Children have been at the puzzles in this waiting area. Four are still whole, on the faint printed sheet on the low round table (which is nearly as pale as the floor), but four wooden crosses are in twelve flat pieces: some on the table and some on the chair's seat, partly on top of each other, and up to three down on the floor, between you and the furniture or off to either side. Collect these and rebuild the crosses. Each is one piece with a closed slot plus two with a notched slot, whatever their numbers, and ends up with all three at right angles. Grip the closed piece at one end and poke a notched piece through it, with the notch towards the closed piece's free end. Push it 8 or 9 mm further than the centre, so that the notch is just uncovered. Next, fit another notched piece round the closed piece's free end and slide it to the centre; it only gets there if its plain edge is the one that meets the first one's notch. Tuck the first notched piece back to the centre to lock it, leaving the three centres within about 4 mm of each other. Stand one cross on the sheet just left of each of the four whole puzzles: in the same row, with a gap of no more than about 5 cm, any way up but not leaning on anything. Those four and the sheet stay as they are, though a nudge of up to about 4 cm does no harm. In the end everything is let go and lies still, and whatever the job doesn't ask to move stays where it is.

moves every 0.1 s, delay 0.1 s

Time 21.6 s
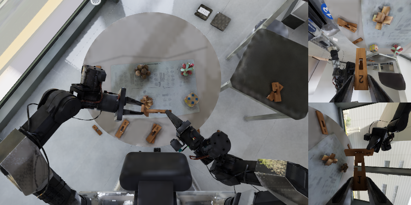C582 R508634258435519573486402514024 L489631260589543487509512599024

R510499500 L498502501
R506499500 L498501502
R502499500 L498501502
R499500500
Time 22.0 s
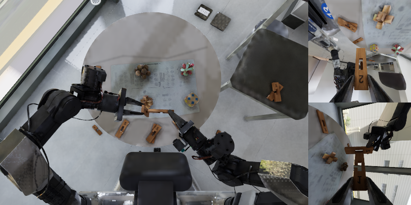C582 R510633258435519574487402514024 L489631260589543487509512599024

R498500500
R498500500
hold
R499501500
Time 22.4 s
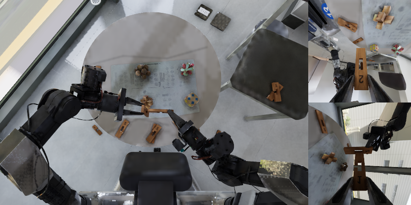C582 R509633258435519574487402514024 L488631260589543487509512599024

hold
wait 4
R503500499
R505500499
R506500499
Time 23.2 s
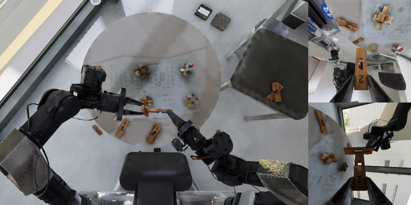C582 R509633258436519574487402514024 L488631260589543487509512599024

R507499498
R502499499
R497499500
R496500500
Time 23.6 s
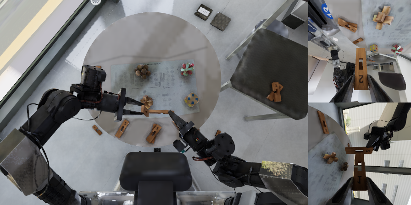C582 R510633258436520574486402514024 L488631260589543487509512599024

R497501500
R498501500
R498501501
hold
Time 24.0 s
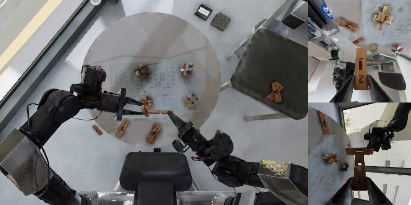C582 R509634258436520574486402515024 L488631260589543487509512599024

hold
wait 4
R499499500
R498499500
R497500500
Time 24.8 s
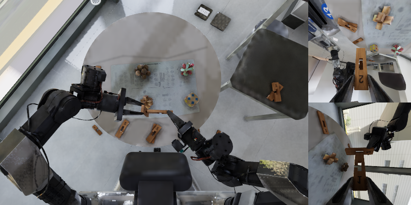C582 R509633258436520574487402514024 L488631260589543487509512599024

R497501500
R498501500
R498500500
hold
